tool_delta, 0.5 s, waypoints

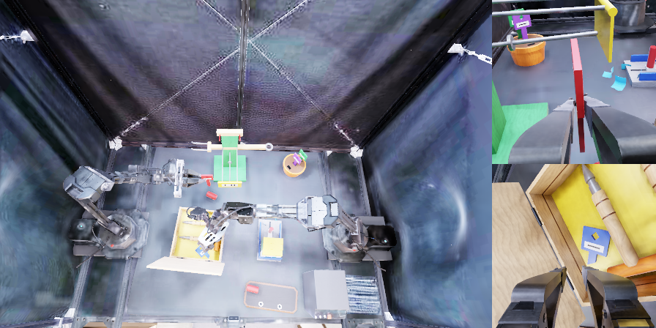R -96 1117 164, -36 82 -44, 51 57 64, 17. L -121 1069 428, 100 8 2, 2 0 -100, 4. Camera 1229, 5 91 42, 100 -5 0

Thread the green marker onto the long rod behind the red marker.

R475545381493545486506 L500500500500500500496
